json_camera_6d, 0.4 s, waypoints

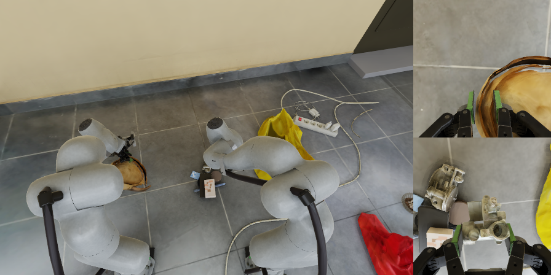R 86 121 1236, 15 53 84, 95 -30 2, 62. L -417 108 1237, 27 47 84, 34 77 -54, 29. Camera 1224, 3 -57 -82
{"right": {"position": [0.086, 0.121, 1.236], "rotation": [-0.259, -0.796, 0.548, 0.954, -0.298, 0.018], "gripper": 0.062}, "left": {"position": [-0.417, 0.108, 1.237], "rotation": [0.902, -0.429, -0.049, 0.337, 0.771, -0.541], "gripper": 0.029}}

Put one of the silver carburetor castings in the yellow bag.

{"right": {"position": [0.151, 0.106, 1.245], "rotation": [-0.267, -0.794, 0.546, 0.953, -0.302, 0.027], "gripper": 0.023}, "left": {"position": [-0.401, 0.100, 1.221], "rotation": [0.931, -0.350, 0.103, 0.349, 0.777, -0.524], "gripper": 0.000}}
